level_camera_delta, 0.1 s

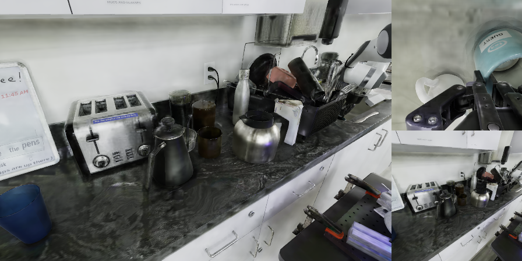R 830 507 992, -10 98 15, -86 -1 -52, 10. Camera 583, -1 50 87, 100 3 0

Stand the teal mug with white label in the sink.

R500500500500500500523
